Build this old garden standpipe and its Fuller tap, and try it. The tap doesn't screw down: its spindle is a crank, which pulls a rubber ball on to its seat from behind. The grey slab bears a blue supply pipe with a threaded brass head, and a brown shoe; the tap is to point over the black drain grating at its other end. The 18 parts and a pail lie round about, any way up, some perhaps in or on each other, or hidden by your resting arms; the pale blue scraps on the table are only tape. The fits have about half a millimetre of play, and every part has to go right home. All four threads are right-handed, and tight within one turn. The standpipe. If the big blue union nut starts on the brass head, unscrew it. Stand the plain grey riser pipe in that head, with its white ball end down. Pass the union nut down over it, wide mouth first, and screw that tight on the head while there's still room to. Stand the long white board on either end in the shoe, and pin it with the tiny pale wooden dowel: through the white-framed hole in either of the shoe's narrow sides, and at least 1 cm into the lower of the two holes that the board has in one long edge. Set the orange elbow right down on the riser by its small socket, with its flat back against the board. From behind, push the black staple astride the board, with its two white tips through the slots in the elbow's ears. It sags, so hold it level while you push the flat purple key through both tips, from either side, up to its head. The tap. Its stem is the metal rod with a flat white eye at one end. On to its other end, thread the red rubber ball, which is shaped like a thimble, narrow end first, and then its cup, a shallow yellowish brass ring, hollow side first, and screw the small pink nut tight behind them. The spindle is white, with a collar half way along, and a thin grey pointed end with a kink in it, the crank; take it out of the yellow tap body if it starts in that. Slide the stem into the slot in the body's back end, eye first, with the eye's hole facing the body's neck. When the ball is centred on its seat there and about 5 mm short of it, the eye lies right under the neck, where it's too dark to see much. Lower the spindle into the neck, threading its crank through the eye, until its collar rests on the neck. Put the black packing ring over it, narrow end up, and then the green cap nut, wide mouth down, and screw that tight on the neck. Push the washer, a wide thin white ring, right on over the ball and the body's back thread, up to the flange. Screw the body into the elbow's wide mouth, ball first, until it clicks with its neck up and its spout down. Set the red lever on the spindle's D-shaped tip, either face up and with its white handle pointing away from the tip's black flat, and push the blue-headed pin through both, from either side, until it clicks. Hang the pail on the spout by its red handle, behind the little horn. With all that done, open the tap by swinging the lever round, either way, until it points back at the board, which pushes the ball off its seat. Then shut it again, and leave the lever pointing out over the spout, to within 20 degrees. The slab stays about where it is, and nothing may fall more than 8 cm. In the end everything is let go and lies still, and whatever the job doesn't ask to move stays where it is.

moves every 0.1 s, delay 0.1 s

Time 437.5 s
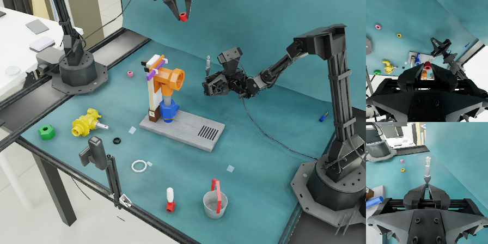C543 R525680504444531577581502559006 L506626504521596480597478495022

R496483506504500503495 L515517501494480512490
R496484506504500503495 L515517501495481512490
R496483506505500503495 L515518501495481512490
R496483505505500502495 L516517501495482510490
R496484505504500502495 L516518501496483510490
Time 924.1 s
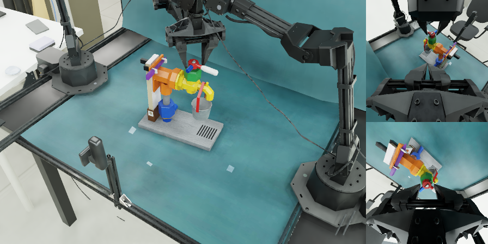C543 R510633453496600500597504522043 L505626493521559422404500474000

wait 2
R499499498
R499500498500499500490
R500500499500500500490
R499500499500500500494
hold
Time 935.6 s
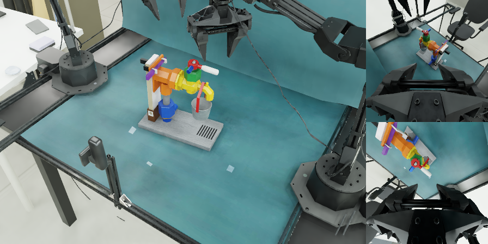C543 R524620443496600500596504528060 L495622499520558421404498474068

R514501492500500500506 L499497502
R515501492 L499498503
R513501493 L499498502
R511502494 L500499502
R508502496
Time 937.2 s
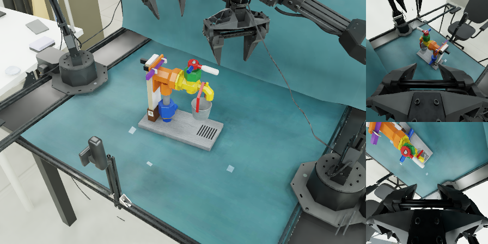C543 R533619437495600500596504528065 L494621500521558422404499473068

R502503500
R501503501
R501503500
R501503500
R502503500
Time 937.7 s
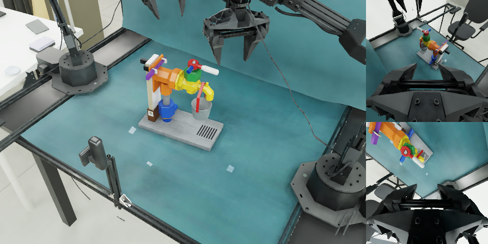C543 R533619437495600500596504528065 L494621500521558422404499473068

R502503501
R501503500
R502503500
R501503500
R501503500
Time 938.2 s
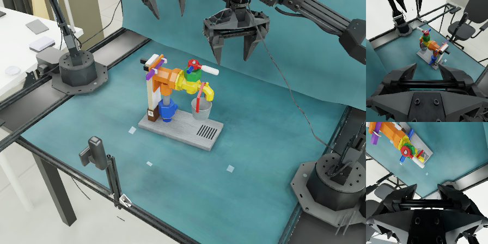C543 R533619437495600500596504528065 L494621500521558422404499473068

R502503500
R501503500
R501503500
R502503500
R502503500
R502503500
done
